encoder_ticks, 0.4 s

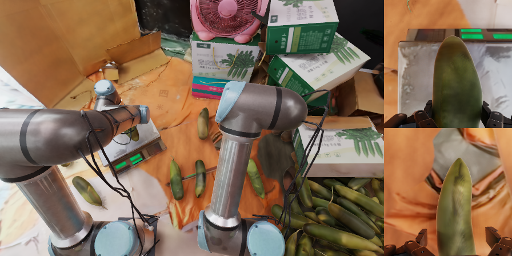R joints 79 -42 104 -152 -90 -17, 611 -205 46, 0 0 -100, -11 99 0, 88. L joints 89 -62 115 -142 -90 -32, 537 348 170, 0 0 -100, -52 86 0, 70. Camera 26 -18 1126, 45 2 -89, 0 -100 -2
2951,1565,3236,321,1021,1857,88,3063,1337,3356,428,1022,1684,70

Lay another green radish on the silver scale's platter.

2951,1590,3232,300,1021,1861,47,3063,1400,3364,358,1023,1685,30
